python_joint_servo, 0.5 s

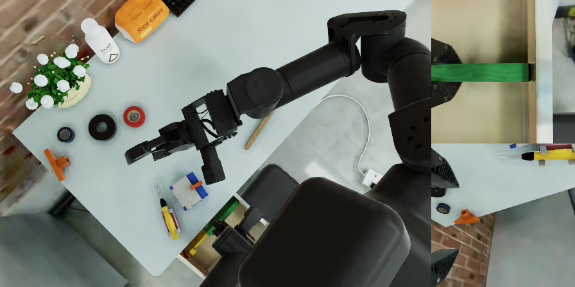R joints -42 -47 71 -121 40 5 33, 401 78 198, 36 74 -56, 24 51 83, 85. L joints -14 17 -95 -75 9 58 24, 150 77 -241, 40 0 -92, -92 -1 -40, 20. Camera 199 22 998, 11 -12 -99, -73 -69 0
right.servo_j([-0.740, -0.827, 1.233, -2.114, 0.690, 0.083, 0.577])
right.gripper.move(0.085)
left.servo_j([-0.245, 0.298, -1.662, -1.306, 0.158, 1.020, 0.413])
left.gripper.move(0.020)

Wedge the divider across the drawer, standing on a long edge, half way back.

right.gripper.move(0.086)
left.servo_j([-0.246, 0.283, -1.663, -1.272, 0.156, 0.996, 0.406])
left.gripper.move(0.050)
